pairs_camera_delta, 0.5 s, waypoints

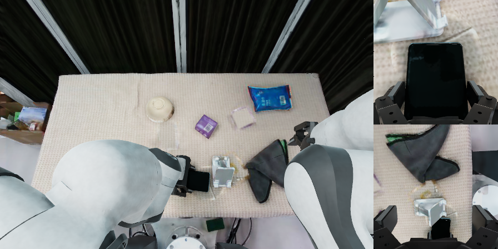R 260 91 536, 0 36 93, -6 93 -36, 85. L 17 205 829, 57 38 72, -14 92 -38, 70. Camera 860, -1 -39 -92

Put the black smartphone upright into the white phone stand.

L: position x=-4 y=+0 z=-7 rotation rx=-0.3 ry=+0.5 rz=+0.2 grip=-40
